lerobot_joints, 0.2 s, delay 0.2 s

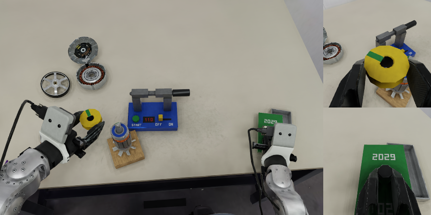R joints 19 -26 -11 -23 31 24 -22, 267 -328 51, 84 -44 -32, -43 -90 11, 16. L joints -51 87 -49 -17 -84 16 -13, 339 113 200, 64 -68 -36, -73 -68 -2, 43. Camera 60 31 687, 48 -12 -87, -25 -97 0
{"right_j1.pos": 19.2, "right_j2.pos": -26.3, "right_j3.pos": -11.3, "right_j4.pos": -22.6, "right_j5.pos": 31.1, "right_j6.pos": 23.7, "right_j7.pos": -22.4, "right_grip.pos": 19, "left_j1.pos": -50.6, "left_j2.pos": 86.8, "left_j3.pos": -49.2, "left_j4.pos": -17.5, "left_j5.pos": -84.3, "left_j6.pos": 16.0, "left_j7.pos": -13.0, "left_grip.pos": 52}

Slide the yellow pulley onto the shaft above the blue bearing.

{"right_j1.pos": 20.8, "right_j2.pos": -26.3, "right_j3.pos": -11.6, "right_j4.pos": -22.0, "right_j5.pos": 29.9, "right_j6.pos": 21.3, "right_j7.pos": -21.5, "right_grip.pos": 0, "left_j1.pos": -53.5, "left_j2.pos": 78.1, "left_j3.pos": -48.2, "left_j4.pos": -25.6, "left_j5.pos": -87.6, "left_j6.pos": 21.5, "left_j7.pos": 3.0, "left_grip.pos": 0}
